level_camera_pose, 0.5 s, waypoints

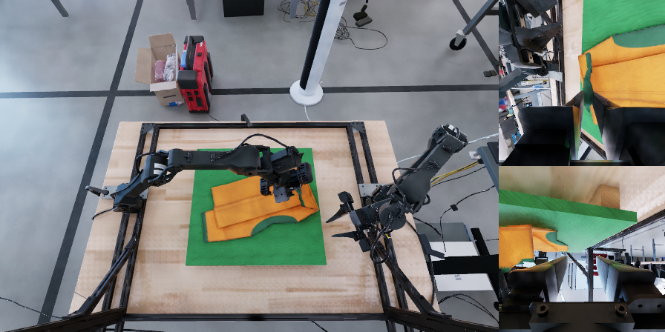R 255 779 148, -80 57 -20, 26 2 -97, 40. L 150 761 282, 64 76 -5, -77 64 -4, 12. Camera 931, -1 91 42, 100 1 0
R564695287420557480526502403040 L538690320564576495423564496012

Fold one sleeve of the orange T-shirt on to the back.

L537693320562578496422562496000
